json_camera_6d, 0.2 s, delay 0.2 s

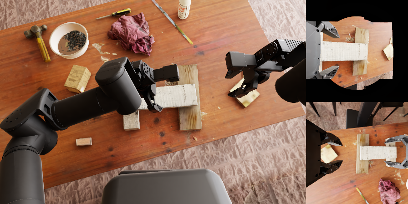R 279 -64 775, -25 30 92, -4 -95 29, 62. L 28 -23 829, 38 26 89, 7 95 -31, 108. Camera 855, -5 -29 -96
{"right": {"position": [0.279, -0.064, 0.775], "rotation": [-0.968, -0.031, -0.248, -0.045, -0.955, 0.294], "gripper": 0.062}, "left": {"position": [0.028, -0.023, 0.829], "rotation": [0.921, -0.178, -0.346, 0.068, 0.949, -0.307], "gripper": 0.108}}

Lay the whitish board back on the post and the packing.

{"right": {"position": [0.279, -0.064, 0.775], "rotation": [-0.968, -0.031, -0.249, -0.045, -0.955, 0.294], "gripper": 0.063}, "left": {"position": [0.010, -0.047, 0.762], "rotation": [0.920, -0.174, -0.351, 0.068, 0.953, -0.295], "gripper": 0.108}}
